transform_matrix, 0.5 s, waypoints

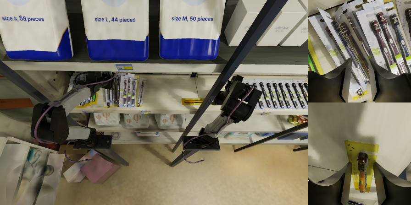R 277 -419 19, 23 1 -97, -97 -1 -23, 38. L 340 225 120, 72 -26 -65, -33 -94 0, 30. Camera -197 -26 898, 46 -1 -89, 1 -100 2
right matrix: 0.015 -0.973 0.230 0.277 -1.000 -0.012 0.013 -0.419 -0.010 -0.231 -0.973 0.019; gripper: 0.038
left matrix: 0.609 -0.335 0.719 0.340 -0.214 -0.942 -0.257 0.225 0.764 0.003 -0.645 0.120; gripper: 0.030

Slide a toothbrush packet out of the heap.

right matrix: 0.015 -0.973 0.230 0.277 -1.000 -0.012 0.013 -0.419 -0.010 -0.230 -0.973 0.019; gripper: 0.033
left matrix: 0.644 -0.169 0.746 0.357 -0.111 -0.986 -0.127 0.289 0.757 -0.001 -0.653 0.115; gripper: 0.024
